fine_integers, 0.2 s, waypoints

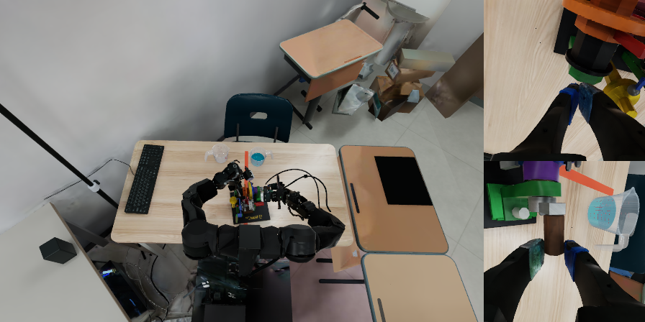R 340 -111 121, 56 44 -70, 74 12 66, 17. L 329 64 119, 1 0 -100, -91 -40 -1, 0. Camera -172 31 1268, 50 0 -87, 3 -100 2
34029,-11060,12050,16245,21866,11044,1654,32945,6361,11906,-26260,17101,-138,0

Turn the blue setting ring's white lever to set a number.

34849,-11025,12121,16299,21712,11170,0,32265,6358,10909,-26518,17013,36,0
